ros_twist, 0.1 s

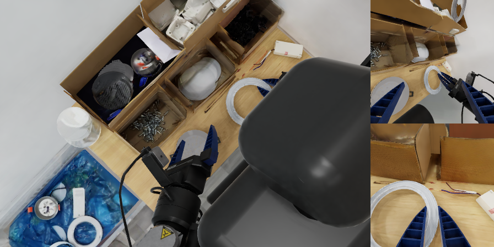R 170 -232 25, 80 8 -60, 10 -99 0, 20. L 195 8 175, 41 -79 -45, -29 -58 76, 102. Camera 131 118 1226, 10 -11 -99, -73 -68 0

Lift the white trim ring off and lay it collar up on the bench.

right_twist: {linear: {x: 0.007, y: 0.002, z: -0.045}, angular: {x: 0.00, y: 0.00, z: 0.00}}
right_gripper: {position: 0.000}
left_twist: {linear: {x: 0.010, y: 0.003, z: -0.185}, angular: {x: 1.26, y: -0.24, z: -0.77}}
left_gripper: {position: 0.102}
